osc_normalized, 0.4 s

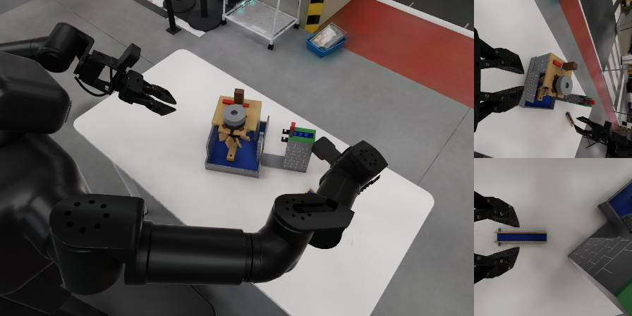R 549 -385 51, 3 18 -98, 98 -18 0, 43. L 432 139 202, 53 -55 -65, -72 -70 0, 26. Camera 17 -490 976, 42 37 -83, 65 -76 -1

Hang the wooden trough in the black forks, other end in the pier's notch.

[0.000, 0.000, -0.005, 0.000, 0.000, 0.000, 0.08, 0.000, 0.000, 0.000, 0.000, 0.000, 0.000, 0.44]
